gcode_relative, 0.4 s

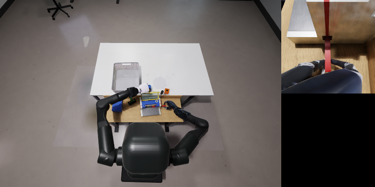R 432 -246 -46, -5 61 -79, 100 9 0, 11, tips -17 100 164, -18 131 177, -22 93 113, -40 97 114, -58 100 109. L 516 -24 162, 36 12 -93, 28 -96 -1, 0, tips -11 118 153, -11 146 160, 3 107 105, 22 112 108, 41 115 108. Camera 80 18 1116, 40 -1 -92, 0 -100 1

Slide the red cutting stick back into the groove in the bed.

T1 G91 G1 X-2.9 Y25.7 Z-0.7 A-0.3 B0.1 C0.0 S0.0
